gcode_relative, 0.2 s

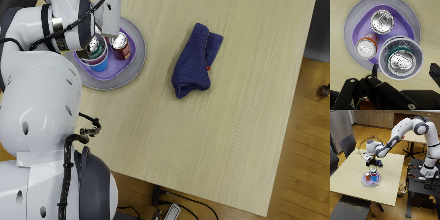R 625 191 211, 2 -1 -100, -97 -26 -1, 86. Camera 260 -123 1222, 22 6 -97, 26 -97 0

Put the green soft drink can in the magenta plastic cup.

G91 G1 X3.9 Y0.4 Z23.2 A0.2 B0.2 C0.0 S87.6
